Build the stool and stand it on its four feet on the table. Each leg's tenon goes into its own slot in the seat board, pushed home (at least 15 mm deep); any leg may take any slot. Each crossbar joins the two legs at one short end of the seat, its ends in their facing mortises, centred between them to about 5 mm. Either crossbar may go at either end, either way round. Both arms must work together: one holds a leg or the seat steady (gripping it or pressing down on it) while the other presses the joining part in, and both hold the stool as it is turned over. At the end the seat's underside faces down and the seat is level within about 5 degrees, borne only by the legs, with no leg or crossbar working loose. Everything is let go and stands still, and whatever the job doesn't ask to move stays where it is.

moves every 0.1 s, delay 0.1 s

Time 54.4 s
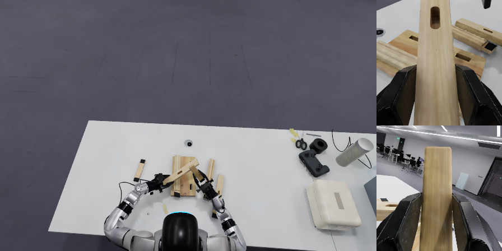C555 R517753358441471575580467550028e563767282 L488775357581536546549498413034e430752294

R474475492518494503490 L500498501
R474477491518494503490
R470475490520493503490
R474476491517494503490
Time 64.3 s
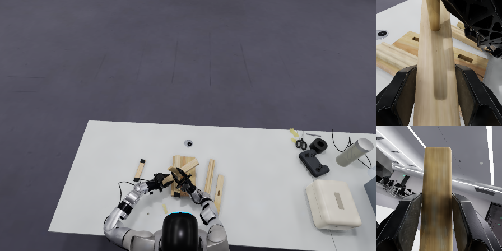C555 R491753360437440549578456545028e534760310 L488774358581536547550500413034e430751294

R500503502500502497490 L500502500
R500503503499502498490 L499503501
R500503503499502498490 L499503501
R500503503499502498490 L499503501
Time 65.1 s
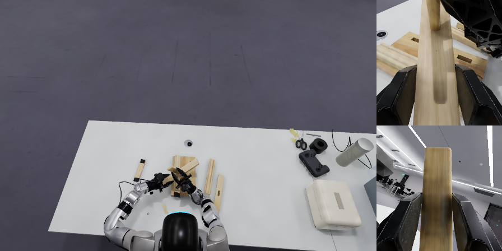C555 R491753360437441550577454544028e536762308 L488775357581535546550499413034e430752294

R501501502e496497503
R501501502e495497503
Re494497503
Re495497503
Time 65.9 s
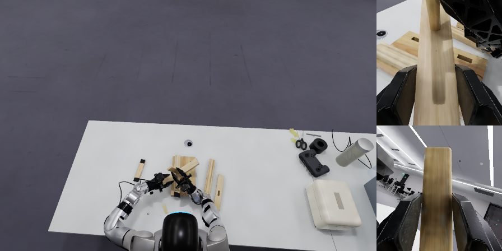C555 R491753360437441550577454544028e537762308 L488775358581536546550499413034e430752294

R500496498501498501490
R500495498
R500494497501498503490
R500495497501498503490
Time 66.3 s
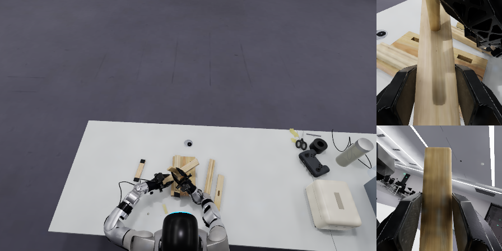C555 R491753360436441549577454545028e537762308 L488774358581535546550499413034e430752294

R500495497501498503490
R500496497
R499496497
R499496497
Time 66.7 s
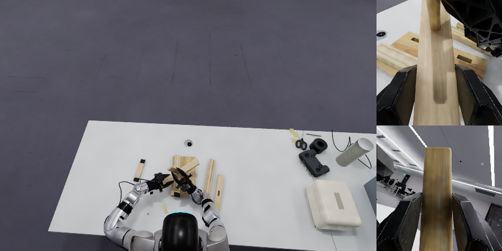C555 R491753360436441549577455545028e537762308 L488774358581535546550499413034e430752294

R499496498
R499497498
R499497498e503502498
R499498498e503502497
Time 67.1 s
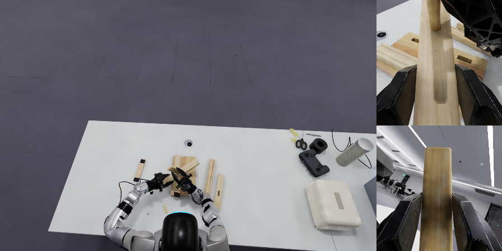C555 R491753360437440549577455545028e536762308 L488774358581535546550499413034e430751294

R499498498
R499498498
R499498499
R499498499
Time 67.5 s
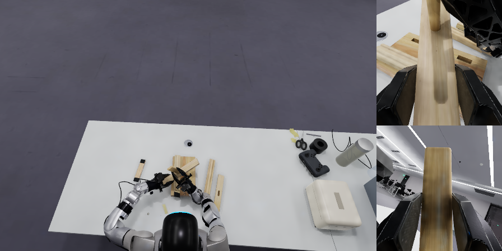C555 R491753360437440549577455545028e537762308 L488774358582535546550499413034e430751294

hold
hold
R500501500500500499490
R500502501499501499490
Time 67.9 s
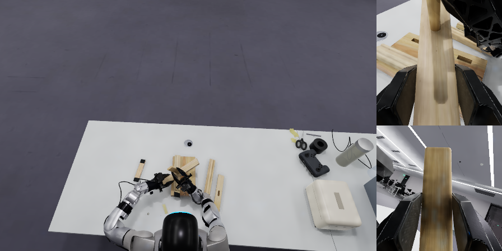C555 R491753360437440549577455545028e537762308 L488774358581535546550499413034e430751294

R501504502498501499490 L500501500499500500527
R501505504498502499490 L500501500500500500527
R501504503 L500501500500500500523
R502502502 L500502499500499500505
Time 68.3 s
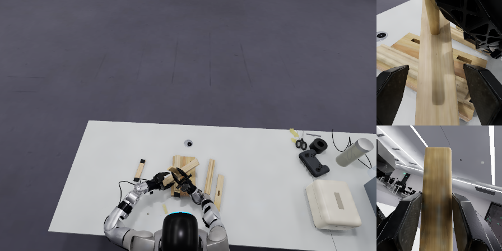C555 R491754361436442551577455545028e537763307 L488774358582535546549500413057e430751294

L487497492
L475492485
L475488485
L480487492499495499500
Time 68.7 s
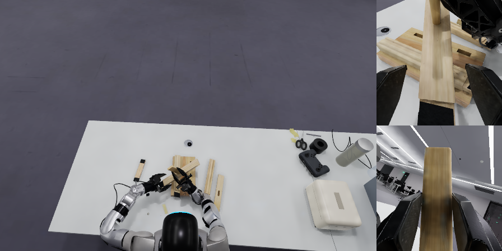C555 R491754361437442551577455545028e537763307 L483773355580537547551500414059e427749290

L482490496497490500500
R512492500499500499490 L485494500496487501500
R525483501 L490498503496486501500
R535472503 L493500505495486501500
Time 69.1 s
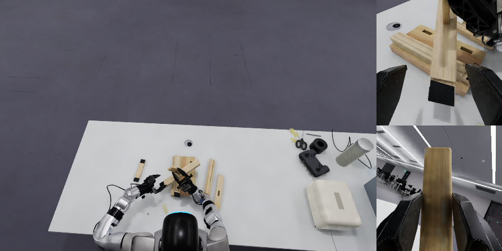C555 R494754361436444552576453545028e540764306 L477770353575538554559498420059e424745286

R519476501 L494502503496490502500
R522486502498498498490 L494503503496490502500
R531494505496500494490 L493503505496488502500
R542495508495501492490 L492503505495485503500
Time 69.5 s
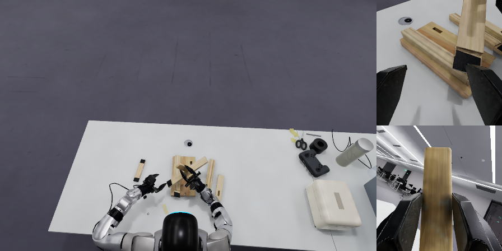C555 R503748362434446552575452546028e551765301 L476770355567541562569496428059e424744285

R526495505497500496490 L493503503496490502500
R527497507497500495490 L494502503496490502506
R532500508496500493490 L492502505496488502506
R544499510496502490490 L492502504495486503500
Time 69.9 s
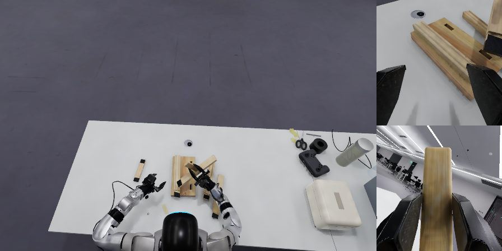C555 R515749364428457554569447549028e561760300 L473771356555546570580495440064e424744286

R532498508497502494490 L495502502497491502500
R533497508497502494490 L495503502496491502500
R536498509497501492490 L493503504496489502500
R546498511496502490490 L493503504495486502500
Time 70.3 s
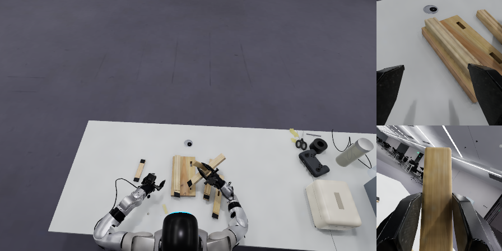C555 R526749366424468556563443553028e566756300 L472771358545550574587495451064e424744287

R535497509498502494490 L494503502496490502500
R523496506499503498490 L493504503495487502500
R512495504501503500490 L490504505494483503500
R508495502 L491505505493480503500
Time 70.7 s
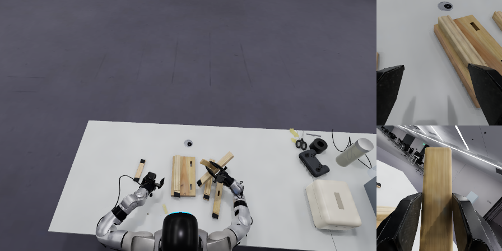C555 R533750367422474557560442555028e567754301 L470771360531554579594495467064e426746291

R507495502 L489507504492479504500
R507495503 L494510504492480504505
R507495503 L498511505492481504505
R506496502 L510515506493485504500
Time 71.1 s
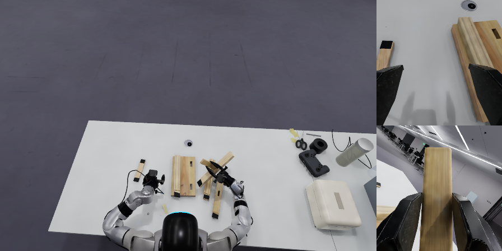C555 R533750368422474557560441554028e567754300 L469771362513559580599497487067e431750297

R504497501 L520517506494488504500e534521523
R503498501 L529519506496493503500e536522520
R501498501 L528517507498495504500
R501499500 L525514508500497504500
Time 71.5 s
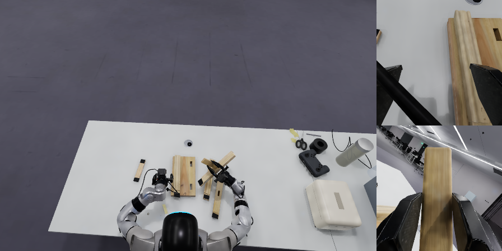C555 R534749368423473558561441553028e567753300 L479776364504564577600497498069e442756305

L517510505500498503500
L514509504501498503500
L514508503
L518507503
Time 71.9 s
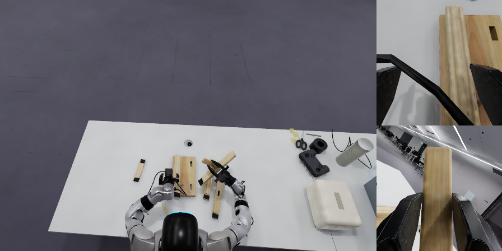C555 R535749368423473558561441553028e568753301 L486779365501564577600499500069e449759308

L513506504
L511505503
L509504502
L508503502
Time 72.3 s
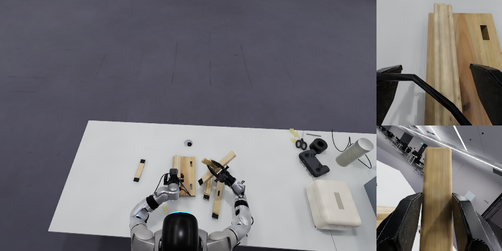C555 R534749368423473558561441553028e568753301 L491782366500564577600499501069e454760309

L509502502
L509502502
L508503502
L506502502
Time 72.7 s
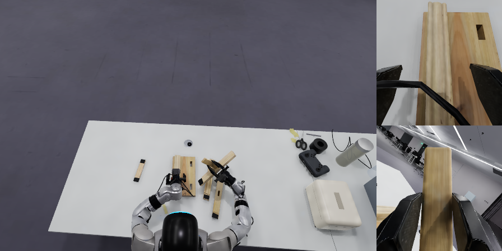C555 R534749368423473558561441553028e568753301 L494782367499564577600500501069e456760310

L503501501
L502499501
L502499500
L502499500
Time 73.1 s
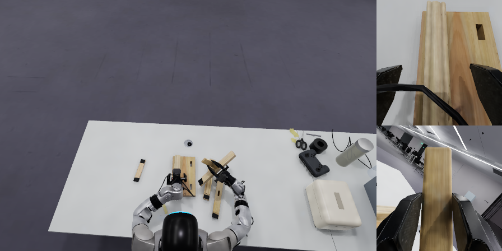C555 R535749368423473558561441553028e568753300 L494783367499564577600500502069e457760310

L503499500
L502499500
hold
hold
hold
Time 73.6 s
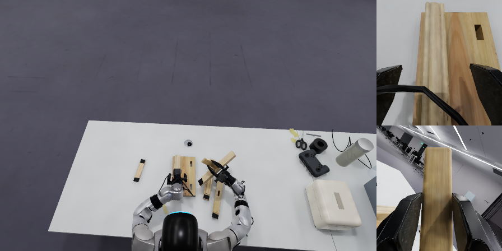C555 R535749368423473558561441553028e568753300 L494783367499564577600501501069e457760310

L500509500495500500491
L499517500490500500491
L499523499489500500493
L499524499492500500500
L500522499496500499500
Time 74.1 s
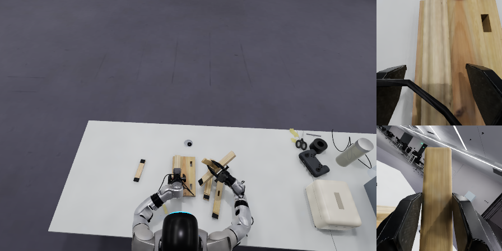C555 R535749368423473558561441553028e568753300 L494787367498569572600501501060e458760310

L500523498
L499516499499500500460
L500508499499500500460
L500504499499500500460
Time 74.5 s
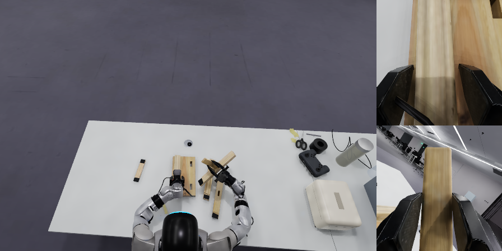C555 R535749368423473558561441553028e568753300 L494793367499571570600501501039e459761310

L500503498499500500467
L500503498499500500467
L500503498499500500467
L500503498
L500502498
L500502498
L500502498
L500502499
L500502499
L500487499
L500472499500501499490
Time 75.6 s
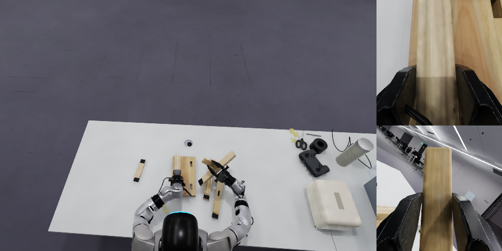C555 R535749368423473558561441553028e568753300 L494793367499571570600501501034e458760310

L501467500
L501462504507506495490
L501463503510510492490
L501462503513514489490
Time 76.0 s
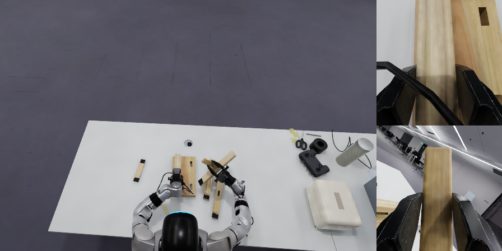C555 R535749368423473558561441553028e568753300 L494785366503571571600499497034e456759310

L504464501513516487490
L503464501514516487490
L503463501515516487490
L502462502516516487490
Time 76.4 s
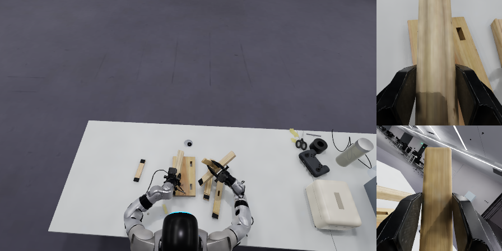C555 R535749368423473558561441553028e568753300 L494775365529558576596486475034e445757307

L501461503516516487490
L501460503516516486490
L500460503516515487490
L500460502516515487490
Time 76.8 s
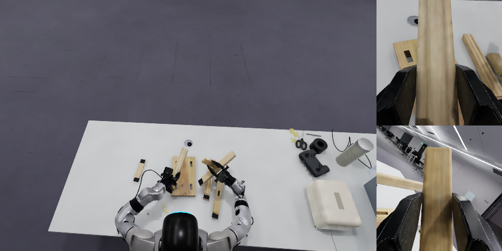C555 R535749368423473558561441553028e568753300 L494767365551542575586476454034e438755302

L498459503517515487490
L498460502516515487490
L496461503516514487490
R485505501 L495465503515512488490e497500496
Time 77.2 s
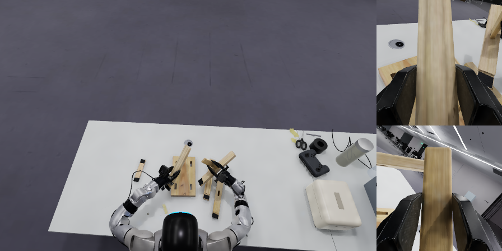C555 R535749368423473558561441553028e567753301 L495758364569524569573472437034e434753299

R471509501 L494469503513510490490
R459513501 L494471503512509492490
R468511500 L495477503509506494490
R469509500 L495477503509505494490
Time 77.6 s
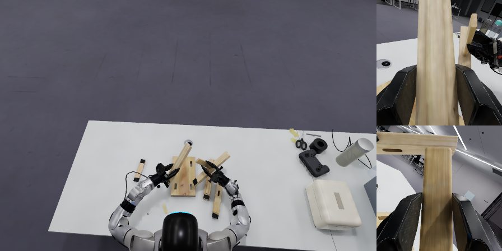C555 R525752368423473558561441553028e566755301 L495751364580508559559472424034e433754298

R470507501 L495475502510506494490
R467508500 L495475502510506494490
R473506501 L496477503509505494490
R479503501 L497479503508503495490
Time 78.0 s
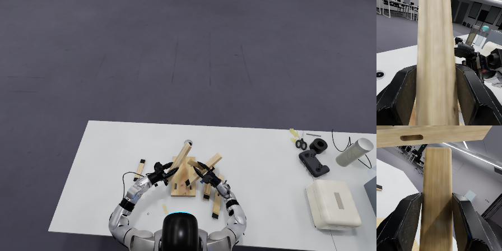C555 R516755369424474559561441553028e563757302 L494747364585499553551473418034e434754298

R482498499 L497483503506501497490
R485495498 L496486502505500499490
R486493498 L497487502504500499490
R488494499 L497487503504499499490
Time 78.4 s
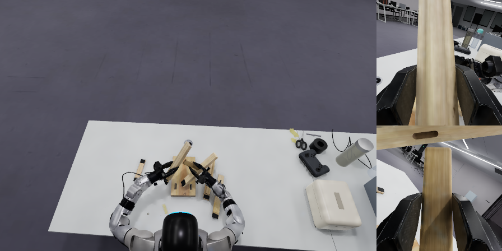C555 R511755369423474559561441553028e562757302 L494746363586496551549474417034e434754298

R489494499 L496487504504499499490
R490493498 L497487503504499499490
R490492498 L497491502503499499490
R492493499 L498494501
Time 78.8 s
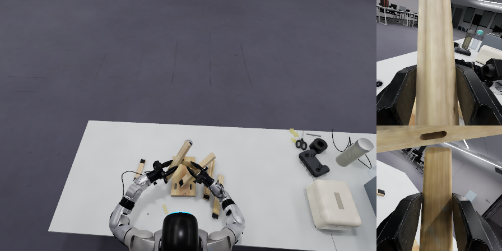C555 R509754368423474559561441553028e562757302 L494744364585495552549476416034e434753299

R494495499 L499496500
R496496499
R496496499
R497497499
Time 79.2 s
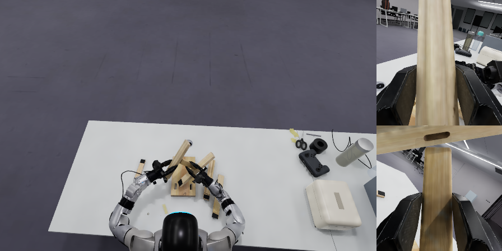C555 R508753368423474559561441553028e562757302 L493743365585494552550477416034e434753299

R497497500
R498497499
R498498499
hold
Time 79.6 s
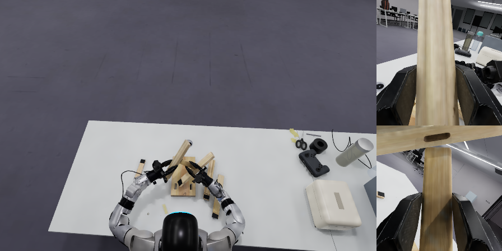C555 R507753368423474558561440553028e562757303 L493743364585494552549477416034e434753299

hold
hold
R497496501501499501490
R495491502502499501490
R494490502
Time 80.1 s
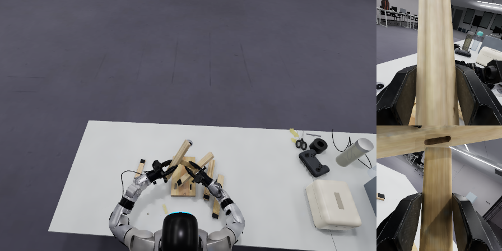C555 R506752368423472557561440553028e562757303 L493743364585494552549477416034e434753299

R496493501
R496494499
R498494499
R500495497
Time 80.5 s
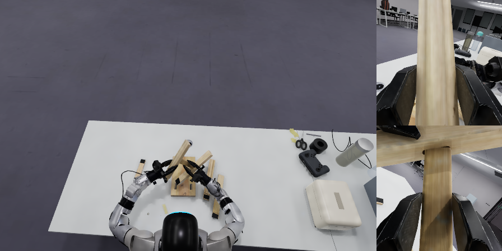C555 R505750368423472557561440553028e562756303 L493742364585494552549477416034e434753299

R502497495
R503497494
R503497494 L500502501
R501499495502499501490 L499502502
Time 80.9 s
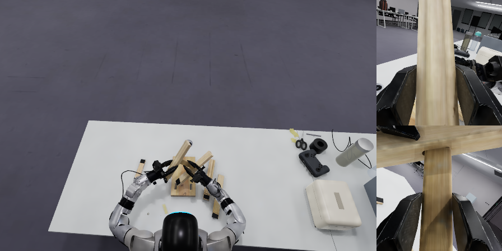C555 R505749367423473558561440552028e563756303 L494742364586493551548477415034e434753299

R499500495502498502490 L498502503
R497501495503498502490 L498501503
R496502495503497502490 L498501503
R495502495503497501490 L498501502
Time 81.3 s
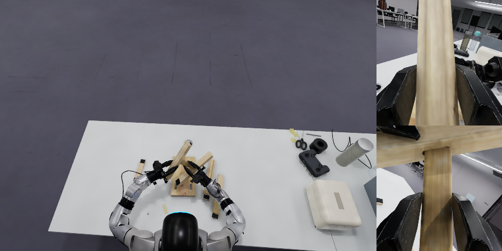C555 R505750367424471558562441552028e562757303 L494742363586493550548477415034e434753299

R494502495503496501490 L499500502
R495499497503496502490
R495497499504495502490
R495495500505494502490
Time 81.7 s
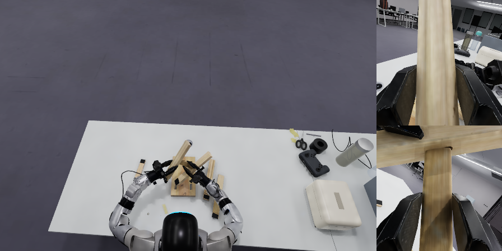C555 R504751368424468556563441551028e559758304 L494743364585494552549476416034e434753299

R496494500505494503490
R497495498504495502490 L501500498
R498495496503496502490 L502500498
R498495496502497501490 L502501498
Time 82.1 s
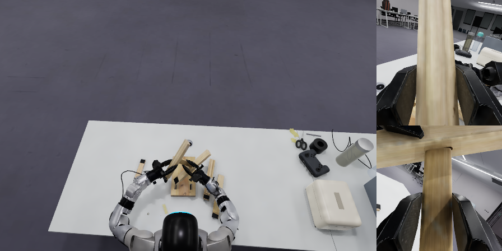C555 R503750369422465553562440551028e556758306 L493742365585493552550477416034e434753299

R498495496 L501501499
R497496496
R497496496
R497496496
